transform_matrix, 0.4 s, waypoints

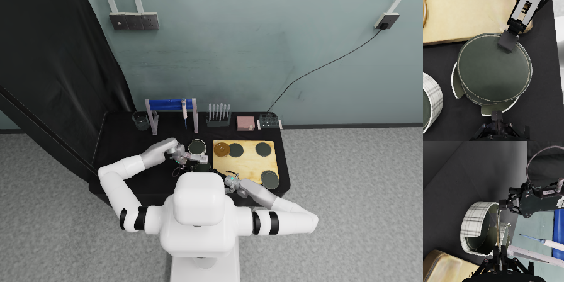R 343 -31 77, 50 76 -41, 23 34 91, 4. L 367 82 44, -1 -28 -96, -100 5 -1, 0. Camera -153 -29 1329, 49 -1 -87, 2 -100 2
right matrix: -0.834 0.227 0.503 0.343 0.552 0.343 0.760 -0.031 0.000 0.912 -0.411 0.077; gripper: 0.004
left matrix: -0.052 -0.999 -0.009 0.367 -0.957 0.053 -0.285 0.082 0.285 -0.007 -0.959 0.044; gripper: 0.000

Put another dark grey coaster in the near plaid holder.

right matrix: -0.834 0.226 0.504 0.353 0.552 0.340 0.761 -0.017 0.000 0.913 -0.408 0.056; gripper: 0.000
left matrix: -0.052 -0.999 -0.010 0.366 -0.959 0.053 -0.280 0.083 0.280 -0.005 -0.960 0.039
